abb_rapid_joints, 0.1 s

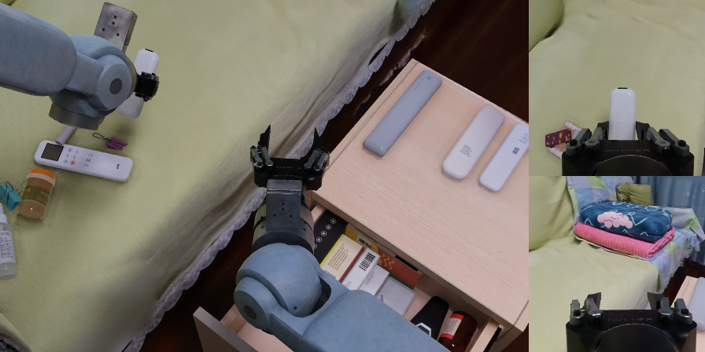R joints -22 62 -44 96 57 -5 53, 605 8 141, 93 19 -33, 21 -98 2, 65. L joints 127 68 -50 -89 -151 -4 -28, 642 270 118, 58 16 -80, 2 -98 -18, 37. Camera 68 -113 958, 48 15 -87, 29 -96 0
T_ROB_R: MoveAbsJ [-22.5,62.4,-44.5,96.3,56.7,-4.8,53.4], vmax, fine, tool0;
T_ROB_R: g_MoveTo 64.6;
T_ROB_L: MoveAbsJ [126.9,68.1,-50.2,-89.3,-150.5,-4.1,-28.3], vmax, fine, tool0;
T_ROB_L: g_MoveTo 37.0;

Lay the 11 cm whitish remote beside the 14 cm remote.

T_ROB_R: MoveAbsJ [-23.8,65.1,-45.9,93.5,51.3,-2.2,51.8], vmax, fine, tool0;
T_ROB_R: g_MoveTo 65.1;
T_ROB_L: MoveAbsJ [128.6,68.2,-56.4,-90.5,-152.3,-9.9,-35.9], vmax, fine, tool0;
T_ROB_L: g_MoveTo 0.0;
